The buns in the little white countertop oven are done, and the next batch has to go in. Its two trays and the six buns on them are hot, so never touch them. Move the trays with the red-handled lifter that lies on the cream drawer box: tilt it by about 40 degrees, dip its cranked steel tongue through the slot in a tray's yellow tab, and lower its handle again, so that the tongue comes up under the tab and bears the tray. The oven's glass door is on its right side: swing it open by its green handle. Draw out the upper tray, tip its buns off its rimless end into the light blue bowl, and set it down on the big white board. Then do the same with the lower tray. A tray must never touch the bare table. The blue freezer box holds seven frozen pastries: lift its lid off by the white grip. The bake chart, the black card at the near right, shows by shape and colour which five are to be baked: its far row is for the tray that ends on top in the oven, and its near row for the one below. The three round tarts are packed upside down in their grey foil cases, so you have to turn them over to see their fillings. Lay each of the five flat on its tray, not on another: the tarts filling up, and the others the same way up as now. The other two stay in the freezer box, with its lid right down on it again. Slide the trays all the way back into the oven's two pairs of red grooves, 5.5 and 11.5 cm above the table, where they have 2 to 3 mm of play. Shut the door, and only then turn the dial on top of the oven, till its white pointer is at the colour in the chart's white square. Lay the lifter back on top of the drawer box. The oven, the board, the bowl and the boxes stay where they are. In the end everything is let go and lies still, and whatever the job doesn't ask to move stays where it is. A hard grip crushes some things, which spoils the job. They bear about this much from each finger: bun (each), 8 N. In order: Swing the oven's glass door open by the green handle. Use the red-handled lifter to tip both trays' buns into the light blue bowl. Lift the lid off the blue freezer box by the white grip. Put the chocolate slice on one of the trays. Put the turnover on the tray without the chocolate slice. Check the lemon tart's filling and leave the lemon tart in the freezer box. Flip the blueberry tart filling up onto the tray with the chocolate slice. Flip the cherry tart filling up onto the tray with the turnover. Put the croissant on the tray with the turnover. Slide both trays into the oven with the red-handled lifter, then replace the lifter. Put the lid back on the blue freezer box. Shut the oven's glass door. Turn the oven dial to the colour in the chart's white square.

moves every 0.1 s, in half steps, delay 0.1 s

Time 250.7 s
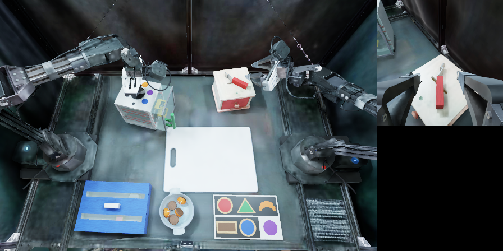C566 R555663385426548548446500416045 L450670365501600501494499600012

L504498503
L504498503500498502504
L506498501500498500525
L506496501500498500524
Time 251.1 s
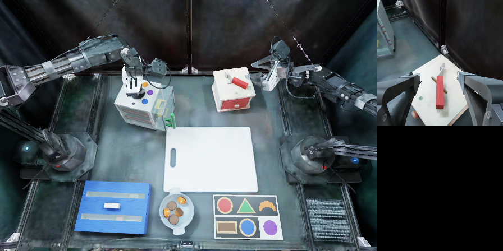C566 R555663385426548548446500416045 L450670365501600500492500600027

L506498503500500500515
L504502503
L502504502
hold
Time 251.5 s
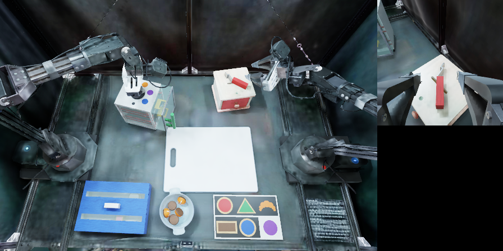C566 R555663385426548548446500416045 L450669365501600500492500600035

hold
L502472502
L502446500
L500424520
L500416543
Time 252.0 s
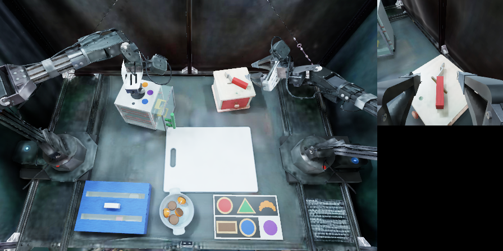C566 R555663385426548548446500416045 L451662366501600500492500600035

L496440552
L495466548
L497484536
L499488528
